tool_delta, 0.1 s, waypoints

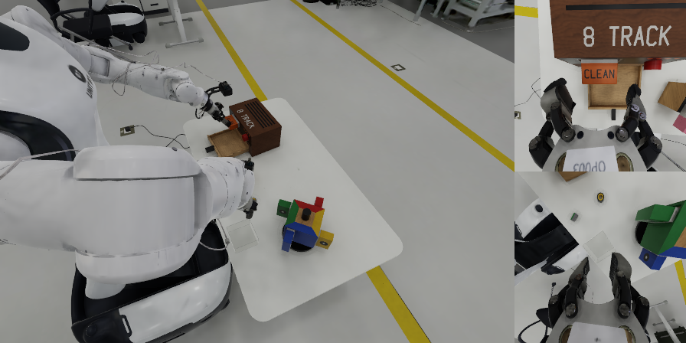R -46 678 390, 7 95 30, 98 0 -21, 38. L -148 731 889, 53 80 28, 48 0 -88, 97. Camera 865, 0 78 62, 100 0 0

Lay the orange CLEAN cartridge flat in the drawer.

R500500500499501501499 L502499511500498500501
